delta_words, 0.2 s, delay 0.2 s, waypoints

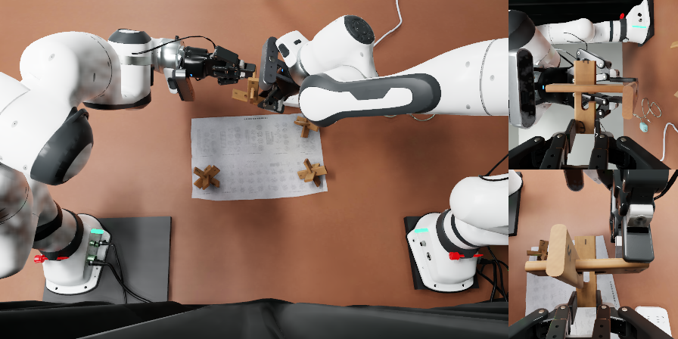R 34 852 492, -49 87 6, 10 -1 100, 27. L -1 790 540, 99 0 -17, 0 100 1, 27. Camera 1102, 1 94 33, 100 -1 0

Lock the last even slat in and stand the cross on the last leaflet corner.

R left 6 up 6 near 4 tipnear 1 ccw 1 tipright 1 close 26 L right 0 tipaway 0 close 27
